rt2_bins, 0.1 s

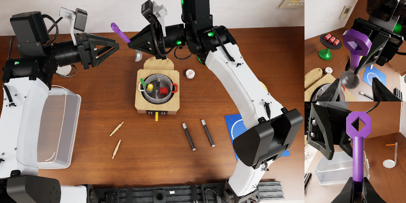R 416 66 354, -1 98 -18, 98 -3 -21, 11. L 400 119 371, 32 -93 -18, -78 -37 51, 34. Camera 67 26 796, 36 -1 -93, -4 -100 0

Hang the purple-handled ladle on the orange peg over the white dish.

0 128 128 128 128 128 128 255 130 125 129 128 126 129 168
